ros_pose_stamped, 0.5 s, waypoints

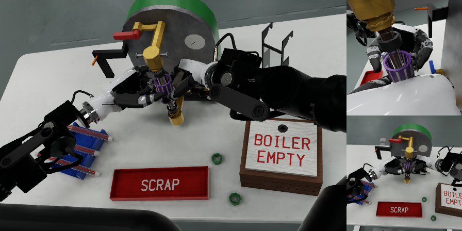R 442 -9 140, -12 92 -38, 97 4 -22, 37, tips -42 121 189, -44 176 205, -49 122 151, -69 128 142, -89 134 133. L 441 -9 174, 3 -97 23, 100 2 -6, 51, tips 37 87 198, 40 170 210, 44 111 154, 66 116 149, 87 119 142. Camera 6 -209 714, 53 25 -81, 13 -97 -22
right_pose: {position: {x: 0.4415, y: -0.0086, z: 0.1403}, orientation: {x: -0.616, y: -0.556, z: -0.315, w: 0.461}}
right_gripper: {position: 0.0368}
right_thumb: {thumb_x: -0.0421, thumb_y: 0.1214, thumb_z: 0.1890}
right_index: {index_x: -0.0441, index_y: 0.1764, index_z: 0.2051}
right_middle: {middle_x: -0.0492, middle_y: 0.1219, middle_z: 0.1515}
right_ring: {ring_x: -0.0689, ring_y: 0.1279, ring_z: 0.1416}
right_little: {little_x: -0.0886, little_y: 0.1344, little_z: 0.1325}
left_pose: {position: {x: 0.4414, y: -0.0085, z: 0.1745}, orientation: {x: 0.418, y: 0.460, z: -0.563, w: 0.546}}
left_gripper: {position: 0.0506}
left_thumb: {thumb_x: 0.0371, thumb_y: 0.0870, thumb_z: 0.1982}
left_index: {index_x: 0.0401, index_y: 0.1700, index_z: 0.2101}
left_middle: {middle_x: 0.0436, middle_y: 0.1112, middle_z: 0.1545}
left_ring: {ring_x: 0.0655, ring_y: 0.1155, ring_z: 0.1485}
left_little: {little_x: 0.0869, little_y: 0.1186, little_z: 0.1421}

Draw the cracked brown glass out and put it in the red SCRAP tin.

right_pose: {position: {x: 0.4418, y: -0.0091, z: 0.1406}, orientation: {x: -0.616, y: -0.556, z: -0.315, w: 0.461}}
right_gripper: {position: 0.0216}
right_thumb: {thumb_x: -0.0421, thumb_y: 0.1213, thumb_z: 0.1891}
left_pose: {position: {x: 0.4395, y: 0.0068, z: 0.1641}, orientation: {x: 0.415, y: 0.465, z: -0.552, w: 0.554}}
left_thumb: {thumb_x: 0.0371, thumb_y: 0.0875, thumb_z: 0.1982}
left_index: {index_x: 0.0401, index_y: 0.1694, index_z: 0.2101}
